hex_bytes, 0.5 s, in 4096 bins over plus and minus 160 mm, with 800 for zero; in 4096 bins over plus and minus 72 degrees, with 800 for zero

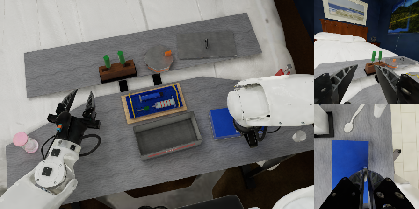R 265 951 284, 17 98 2, 14 0 -99, 7. L -218 857 362, 19 12 97, 98 -9 -18, 44. Camera 1143, 0 93 36, 100 0 0

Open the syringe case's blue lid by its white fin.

8197AF7787217FF7D1FFF80080080080080080075B
